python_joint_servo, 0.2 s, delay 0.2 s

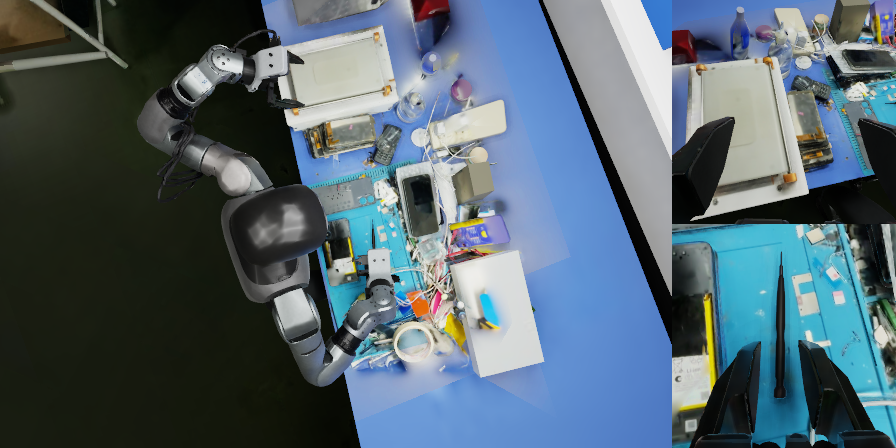R joints -10 -43 15 -33 -3 41 61, 192 -103 39, 17 60 -78, 96 -29 -1, 24. L joints 60 57 108 -31 -83 62 -46, 155 286 272, 77 -29 -57, -34 -94 3, 82. Camera 122 -50 1225, 1 5 -100, 94 -34 -1
right.servo_j([-0.168, -0.751, 0.255, -0.574, -0.045, 0.722, 1.066])
right.gripper.move(0.024)
left.servo_j([1.044, 0.993, 1.887, -0.549, -1.454, 1.088, -0.810])
left.gripper.move(0.082)

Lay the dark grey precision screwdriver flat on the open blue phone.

right.servo_j([-0.180, -0.690, 0.330, -0.427, -0.089, 0.612, 1.004])
right.gripper.move(0.023)
